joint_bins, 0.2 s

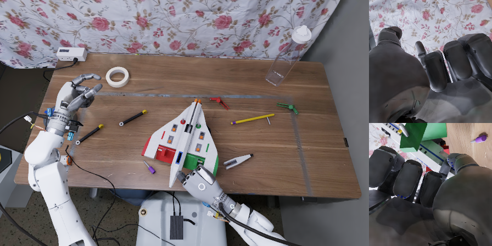R joints -92 -58 -17 -143 -82 -2 -5, 314 4 158, 50 36 -79, -61 -50 -61, 0, tips -30 -163 225, -30 -167 226, -13 -144 135, 8 -147 132, 28 -154 129. L joints 56 5 -28 -112 -7 18 -37, 574 289 349, 35 -94 3, 91 34 -25, 30, tips -60 146 225, -60 185 225, -25 147 126, -5 154 128, 13 161 121. Camera 149 4 947, 43 0 -90, 2 -100 1

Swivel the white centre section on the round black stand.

158 142 108 126 125 144 159 0 128 128 128 128 128 128 128 128 128 128 128 128 128 128 128 128 128 128 128 128 128 128 87 128 128 128 128 128 128 128 128 128 128 128 128 128 128 128
